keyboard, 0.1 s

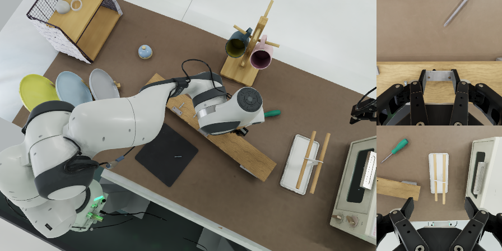R 490 598 148, 2 100 -7, 91 -5 -41, 88. L 161 891 222, 0 100 3, 77 2 -64, 45. Camera 979, 0 97 25, 100 0 0

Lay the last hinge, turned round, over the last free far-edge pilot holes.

L> f1 x41
